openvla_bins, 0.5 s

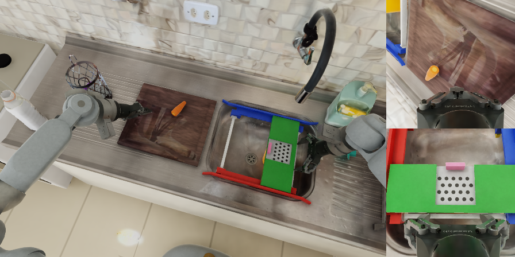R 379 106 944, -30 31 90, 28 -88 39, 102. L -162 -65 964, 54 -4 84, -79 33 52, 0. Camera 1025, 0 -41 -91

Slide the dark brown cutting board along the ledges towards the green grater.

128 128 128 128 128 128 255 83 118 141 161 125 146 0
